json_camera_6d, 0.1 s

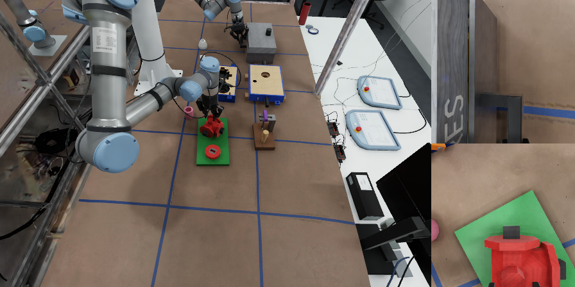R -26 -131 1144, 0 58 82, 89 37 -26, 42. L 182 -735 1652, 23 57 79, -97 10 20, 18. Camera 986, 1 -58 -82
{"right": {"position": [-0.026, -0.131, 1.144], "rotation": [0.451, -0.728, 0.516, 0.892, 0.369, -0.259], "gripper": 0.042}, "left": {"position": [0.182, -0.735, 1.652], "rotation": [-0.038, 0.813, -0.581, -0.974, 0.101, 0.205], "gripper": 0.018}}

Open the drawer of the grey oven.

{"right": {"position": [-0.027, -0.131, 1.144], "rotation": [0.451, -0.728, 0.516, 0.893, 0.369, -0.259], "gripper": 0.042}, "left": {"position": [0.181, -0.737, 1.651], "rotation": [-0.038, 0.813, -0.581, -0.972, 0.105, 0.211], "gripper": 0.000}}
